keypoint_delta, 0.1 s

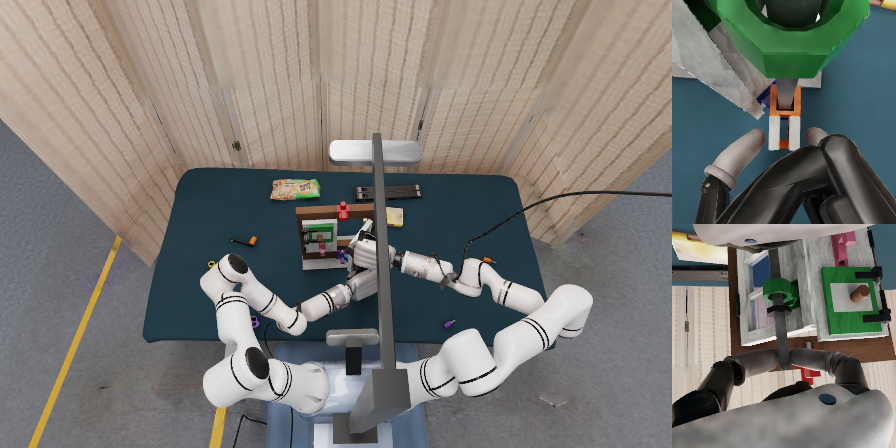R 78 947 508, -22 50 84, -98 -9 -20, 9, tips 14 97 111, 5 112 147, -8 78 94, -25 82 77, -43 76 77. L 83 1106 477, -5 87 49, 99 -2 14, 32, tips 20 94 119, 44 122 142, 34 75 79, 51 74 70, 61 80 51. Camera 1255, 0 86 51, 100 0 0

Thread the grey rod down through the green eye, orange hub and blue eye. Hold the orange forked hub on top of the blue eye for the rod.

R500503500491498498508500502t500500501i500500500l500500500 L500500500506500501494500499t500500499i500500500
